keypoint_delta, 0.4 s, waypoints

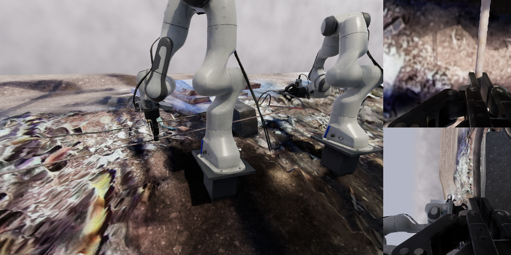R 635 255 1433, -100 0 -5, -1 100 5, 10. L -184 413 967, 10 99 0, 32 -3 -95, 9. Camera 533, 0 34 94, 100 0 0

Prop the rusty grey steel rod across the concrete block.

R499495494498515507499496507 L479465552505499522509497505
